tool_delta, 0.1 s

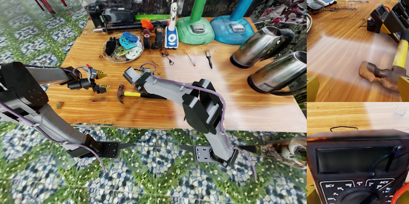R -60 522 355, 5 77 64, 99 2 -11, 76. L -309 484 356, 87 32 37, 40 -1 -92, 89. Camera 572, -2 92 39, 100 2 0

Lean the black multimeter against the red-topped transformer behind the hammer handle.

R498501502499499500484 L500500500500500500501
